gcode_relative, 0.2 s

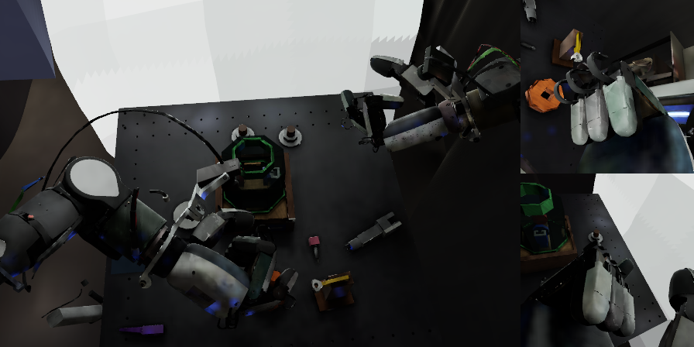R 614 -172 154, 89 22 -41, 43 -71 55, 46, tips 39 106 68, 42 35 74, 23 74 2, 36 73 -13, 47 71 -29. L 371 9 123, 34 -56 -76, -86 -50 -1, 74, tips 32 -123 79, 29 -22 83, 25 -73 17, 41 -70 5, 56 -67 -8. Camera 160 47 690, 50 -6 -86, -13 -99 0

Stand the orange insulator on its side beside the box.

T1 G91 G1 X0.0 Y0.0 Z0.0 A0.0 B0.0 C0.0 S50.1
T2 G91 G1 X-9.4 Y-0.6 Z-19.5 A-0.2 B-0.1 C-3.4 S80.2
